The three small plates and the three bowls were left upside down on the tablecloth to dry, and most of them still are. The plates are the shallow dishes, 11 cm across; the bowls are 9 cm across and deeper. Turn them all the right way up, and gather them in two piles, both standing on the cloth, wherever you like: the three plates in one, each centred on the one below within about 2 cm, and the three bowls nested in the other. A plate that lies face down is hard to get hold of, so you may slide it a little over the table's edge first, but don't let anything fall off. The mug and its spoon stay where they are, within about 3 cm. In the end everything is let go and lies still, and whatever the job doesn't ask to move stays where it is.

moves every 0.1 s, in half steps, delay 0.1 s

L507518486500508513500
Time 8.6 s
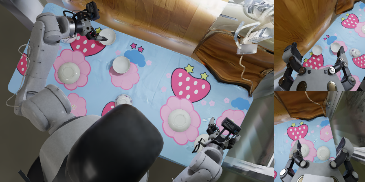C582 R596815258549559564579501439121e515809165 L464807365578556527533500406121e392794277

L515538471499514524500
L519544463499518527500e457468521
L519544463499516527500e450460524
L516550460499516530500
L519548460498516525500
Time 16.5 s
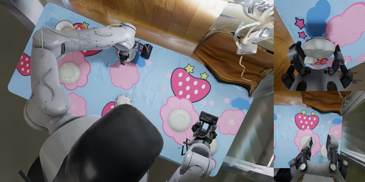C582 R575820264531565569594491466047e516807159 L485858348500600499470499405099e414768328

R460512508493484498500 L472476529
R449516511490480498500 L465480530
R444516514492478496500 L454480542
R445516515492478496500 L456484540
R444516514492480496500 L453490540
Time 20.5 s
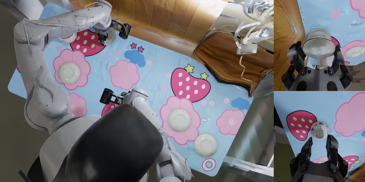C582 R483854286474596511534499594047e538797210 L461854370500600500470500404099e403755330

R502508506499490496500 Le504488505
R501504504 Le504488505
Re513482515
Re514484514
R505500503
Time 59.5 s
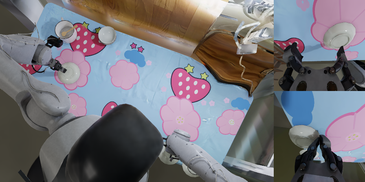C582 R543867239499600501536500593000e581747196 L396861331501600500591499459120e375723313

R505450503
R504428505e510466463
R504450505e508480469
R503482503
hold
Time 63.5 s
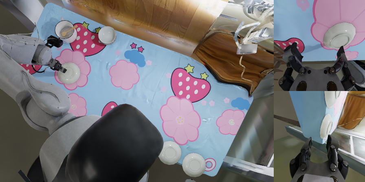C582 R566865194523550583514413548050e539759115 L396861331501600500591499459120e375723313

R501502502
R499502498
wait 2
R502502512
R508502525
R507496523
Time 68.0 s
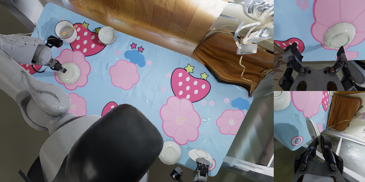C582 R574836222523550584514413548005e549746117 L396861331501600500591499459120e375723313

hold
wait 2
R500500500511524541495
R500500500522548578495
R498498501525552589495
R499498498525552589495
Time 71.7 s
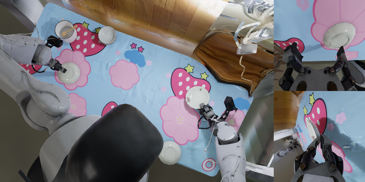C582 R578856286469569566541572444005e580758189 L396861331501600500591499459120e375723313

R503508510499504508495
R502510509499504511495
R502514509499506511495
R502514509499506511495
R501508504498502507495
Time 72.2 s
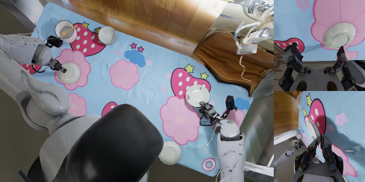C582 R578859288465567566531575441005e578762192 L396861331501600500591499459120e375723313

R503504503
R503500503
hold
hold
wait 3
R500504500 L500500500500500500460
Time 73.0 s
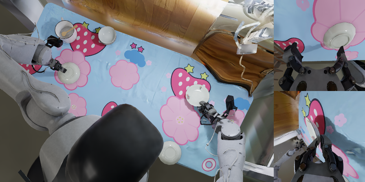C582 R578859288465567565531574441005e577763194 L396861331501600500591499459120e375723313

R500510500 L500500500500500500460
R500512500 L500500500500500500460
R500512500 L500500500500500500460
R500512500 L500500500500500500460
R500514500 L500500500500500500460
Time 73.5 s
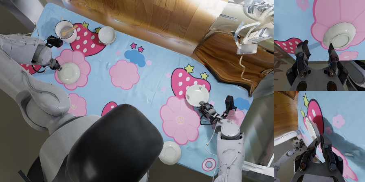C582 R579862288465567566531574441005e576765195 L396861331501600500591499459047e375723313

R500510500 L500500500500500500460
R500506500 L500500500500500500467
R500504500 L500500500500500500483
R500504500
R500504500
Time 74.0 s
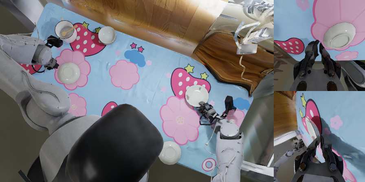C582 R579864288465567566531574441005e576766195 L396861331501600500591499459000e375723313

R500504500
R500506500
R500506500
R499508498
R499508498
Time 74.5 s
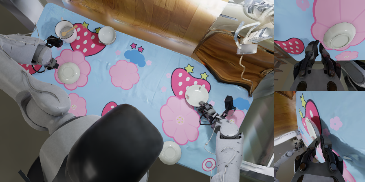C582 R579864289465566566531575441005e575767196 L396861331501600500591499459000e375723313

R500500500
R500500500
hold
hold
hold
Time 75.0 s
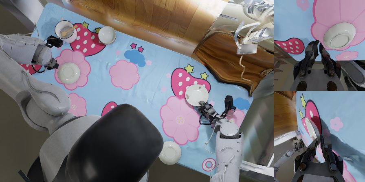C582 R579864289465566566531575441005e575767196 L396861331501600500591499459000e375723313

R502502499500500500514
R500502500500500500511
R500500500500500500508
R499500498
hold
hold
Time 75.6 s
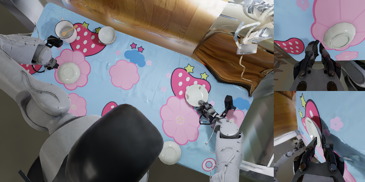C582 R578864289464566566531575441015e575767196 L396861331501600500591499459000e375723313

R510488487
R516474473
R526462462
R528458458
R518458450503506500500
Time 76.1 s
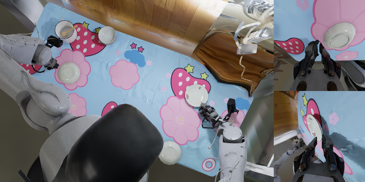C582 R581859284464566566531575441015e578763190 L396861331501600500591499459000e375723313

R506460440504512499500
R494474434504514502500
R489482438504514502500
R484490440504512502500e495494420
R479492442504512502500e489498423
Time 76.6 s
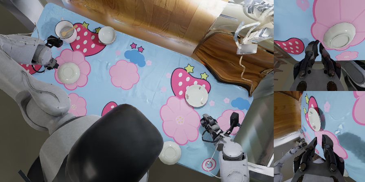C582 R580852269471564572525577441015e581755170 L396861331501600500591499459000e375723313

R479498442503512503500
R476500441501512502500
R475500443503510500500
R471502441503510503500
R474504441503510503500
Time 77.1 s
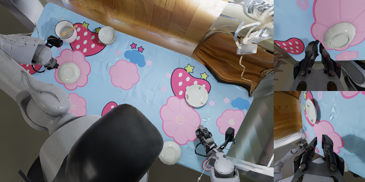C582 R575851257478561576519579442015e578754156 L396861331501600500591499459000e375723313

R474506441501510502500
R472506442501510502500
R471506444501508502500
R471508444501508502500
R471508444501510502500
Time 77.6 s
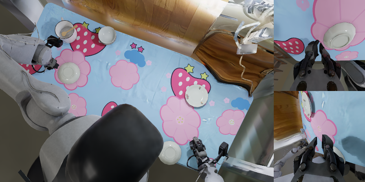C582 R568852243484559579514581443015e574752145 L396861331501600500591499459000e375723313

R471510444501510502500e474498457
R469510445501508502500
R468510443501510504500
R468510443503510503500
R468512443501510502500
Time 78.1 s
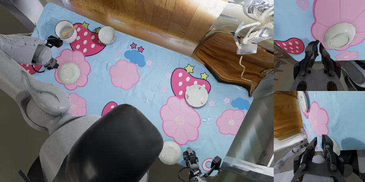C582 R561853231490557582509582444015e568751136 L396861331501600500591499459000e375723313

R466514445500508503500
R466514448500508503500
R468514446501510502500
R465514446501510502500
R462516446500510503500
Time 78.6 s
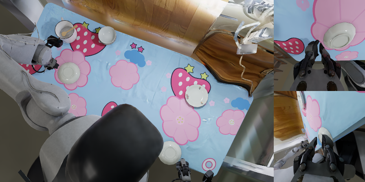C582 R553856217497555584504584446015e565750132 L396861331501600500591499459000e375723313

R462516449503510503500
R460518450503512503500
R459524451501512502500
R456524454503512503500
R467518470500506503500
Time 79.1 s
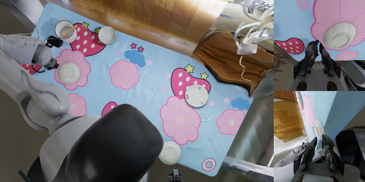C582 R546859206506551586498586449015e565753132 L396861331501600500591499459000e375723313

R470518481500508503500e495526504
R474516485504514502500
R471516485501508504500
R477516501500504503500
R490514513503506500500
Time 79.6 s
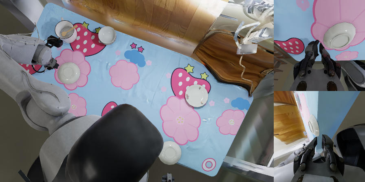C582 R541863202513550585492586450015e565760135 L396861331501600500591499459000e375723313

R486512517
R490508513
R496506514
R502504514
R503504516e495504497
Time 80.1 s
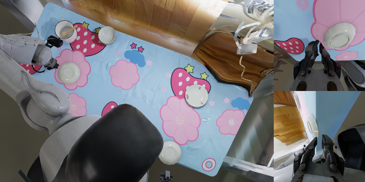C582 R539865205514550586491587451015e565764137 L396861331501600500591499459000e375723313

R501502517e495506497
R500502506
hold
hold
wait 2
R502500514500500500534
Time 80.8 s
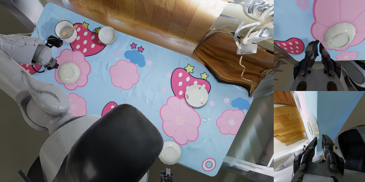C582 R539866207514549586491587451015e564765137 L396861331501600500591499459000e375723313

R503500529500500500534
R504498526501500502522
R504498523501500502505
R505498522
R505496525
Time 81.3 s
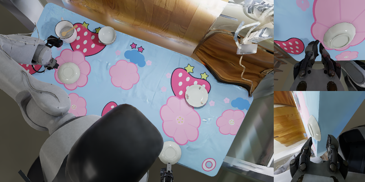C582 R540866212514550585490587451049e565766138 L396861331501600500591499459000e375723313

R502498514
R502502512
R502506512
R504506515
R504506515
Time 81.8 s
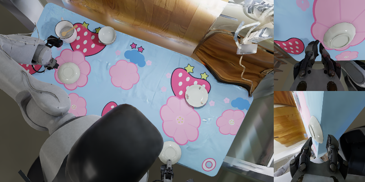C582 R540867216514550586490587451049e565767139 L396861331501600500591499459000e375723313

R504506515
R504504507e495506497
R503502503e494504492
R502502496
R503502495
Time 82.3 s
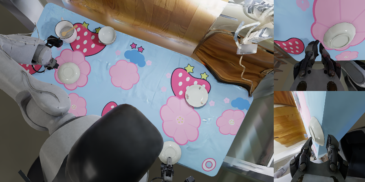C582 R540867218514549586490587452049e565768140 L396861331501600500591499459000e375723313

R503502497
R503502497
hold
hold
hold
R500500500500500500460
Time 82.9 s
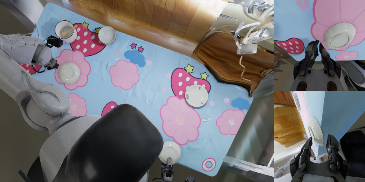C582 R541867218514550586490587451049e564768139 L396861331501600500591499459000e375723313

R500500500500500500460
R500502497499500498463
R499506496497500500466
R499506496497500500466
R499506496497502500466
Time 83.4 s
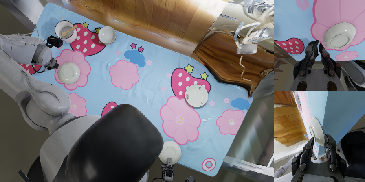C582 R541867218514549586491587452034e565767139 L396861331501600500591499459000e375723313

R499490496
R499476496
R503446503
R505424512500500500469
R509416529503500500472
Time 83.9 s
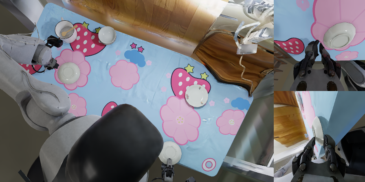C582 R540858218514550585491586451023e565761136 L396861331501600500591499459000e375723313

R512420542503500500477
R515428555500502500484
R516430562502502499487
R514432569504500499490
R514436569503500500493
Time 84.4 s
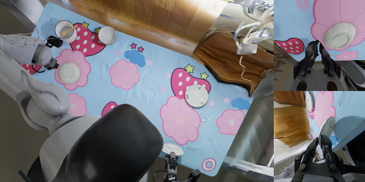C582 R543843229514551585491586450007e564752131 L396861331501600500591499459000e375723313

R509456548506500500494
R502478521506500500494
R498496504
R498496504
R498494504
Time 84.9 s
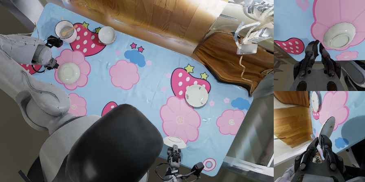C582 R545837236514550585491586451007e565751131 L396861331501600500591499459000e375723313

R498494504
R500496503
hold
hold
R500500500493478458494
R500500500487454419494
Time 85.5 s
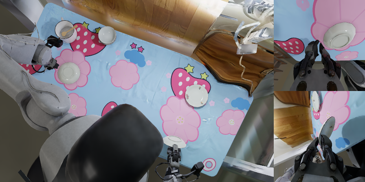C582 R544836237514550586498587450007e565751131 L396861331501600500591499459000e375723313

R498500501486448409494
R501498502486448407494
R501500502485448408494
R498500501485448408494
R505502522484464438494
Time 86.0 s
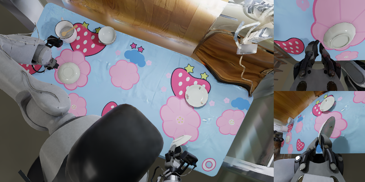C582 R545836237515549586587534465007e566752133 L396861331501600500591499459000e375723313

R514508541482480466494
R519502560484484469494
R519502563484484469494
R516502565487484472494e520536546
R520504564487486472494e519536550
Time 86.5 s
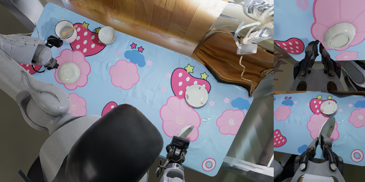C582 R549839248518560578597501477007e570757142 L396861331501600500591499459000e375723313

R519508560484486472494
R519508563485486473494
R522504566487486472494
R519508563484486472494
R517508564484486472494
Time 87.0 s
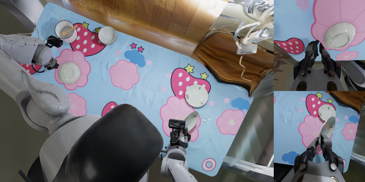C582 R554842262525567570596474490007e575763158 L396861331501600500591499459000e375723313

R519508565484484472494e510520573
R519508565484484472494e503520571
R519512563484486472494
R516512560484484472494
R516510560484484469494
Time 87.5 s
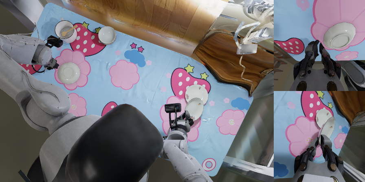C582 R559846274533571563588453507007e577766175 L396861331501600500591499459000e375723313

R518512555483484467494
R514514554483484470494
R507506533490490482494e491506542
R505506527491492484494e489508536
R508514525488490479494
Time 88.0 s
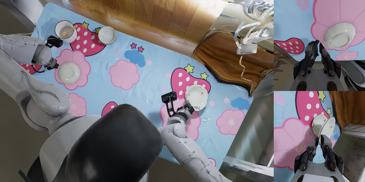C582 R563849285543570556572435526007e576766193 L396861331501600500591499459000e375723313

R504508523491492484494
R504506520493492485494
R507508518490490482494
R504508517490492482494
R502506514492494488494
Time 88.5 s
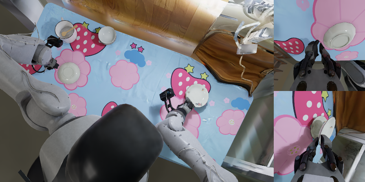C582 R565852289550569553559428537007e574766201 L396861331501600500591499459000e375723313

R500508513494494490494
R505510509495496488494
R502510509495494488494
R501512507494494490494
R500508506495498494494
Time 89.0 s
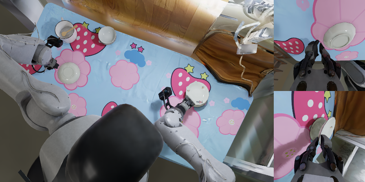C582 R565854291553567552550426544007e571767206 L396861331501600500591499459000e375723313

R498502504
hold
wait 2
R503500497
R506500492
R510500487
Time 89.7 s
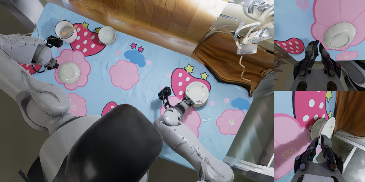C582 R565854291554567551550426545007e571767207 L396861331501600500591499459000e375723313

R510500487
R508500491
R503500495
hold
hold
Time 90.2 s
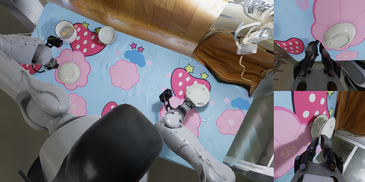C582 R567855289554567551550426545007e572766206 L396861331501600500591499459000e375723313

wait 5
R500504500
R500510500
R500516500
R497518500
R496516498
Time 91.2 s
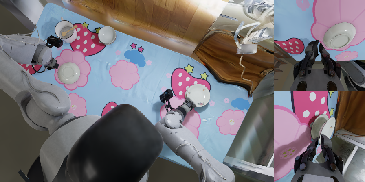C582 R567856288554567551550426545007e571767206 L396861331501600500591499459000e375723313

R496516498
R494516500
R496516501
R496516501
R497516500
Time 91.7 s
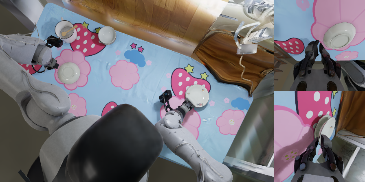C582 R567860288554567551550426545007e570769206 L396861331501600500591499459000e375723313

R496512498
R497510500
R497508503
R496506501
R496506501
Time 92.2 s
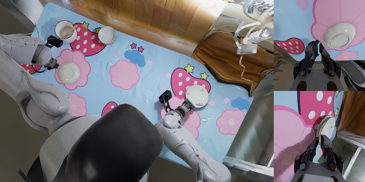C582 R567862288554567551550426545007e569771206 L396861331501600500591499459000e375723313

R497508500
R497508500
R497508500
R496510498
R500500500
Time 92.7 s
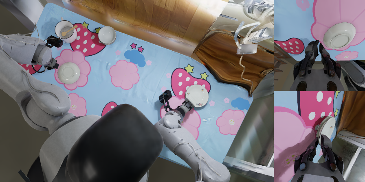C582 R567862289554566552549425544007e569771206 L396861331501600500591499459000e375723313

R500500500500500500494
hold
hold
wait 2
L500464500
L500426500
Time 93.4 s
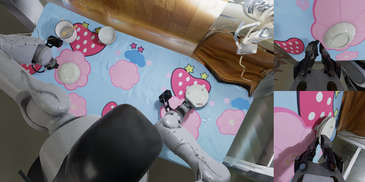C582 R567862289554566552549425544007e569771206 L395859330500600499591499459000e375720311

L501410504
L504410505
L503410503
L504408505
L503446503e505456472
